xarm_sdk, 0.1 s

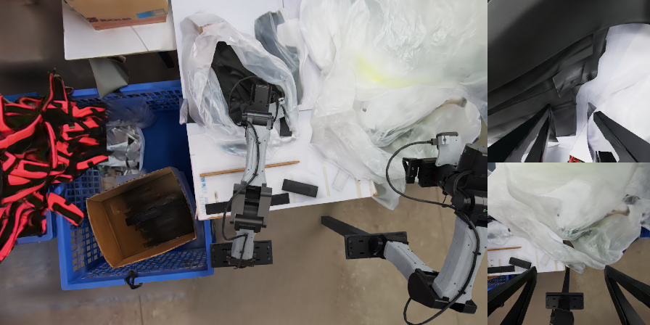R 274 -268 1062, 43 3 -90, 1 -100 -3, 98. L 467 169 798, 26 8 -96, -92 -27 -27, 50. Camera 258 215 2019, 4 -1 -100, -6 -100 1
right.set_servo_cartesian([273.9, -267.9, 1062.4, -178.0, -25.2, -0.4])
right.set_gripper_position(849)
left.set_servo_cartesian([467.0, 169.1, 798.3, -164.3, 0.4, -73.4])
left.set_gripper_position(436)

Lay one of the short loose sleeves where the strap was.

right.set_servo_cartesian([274.0, -267.9, 1062.5, -178.0, -25.2, -0.4])
right.set_gripper_position(850)
left.set_servo_cartesian([469.3, 172.2, 792.9, -164.2, 0.7, -73.4])
left.set_gripper_position(426)
